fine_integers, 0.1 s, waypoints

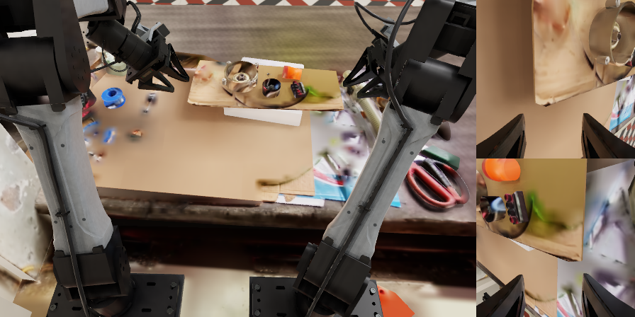R 408 -272 104, 11 65 -76, -1 -76 -65, 46. L 424 108 98, 12 -61 -78, -1 -79 62, 45. Camera -134 -47 580, 59 3 -81, 3 -100 -1
40762,-27234,10409,-24308,668,-1292,4608,42365,10828,9801,24711,411,1581,4508

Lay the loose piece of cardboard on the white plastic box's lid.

40834,-28273,9765,-24612,490,-1355,4587,43181,11439,10561,24904,60,2242,4585
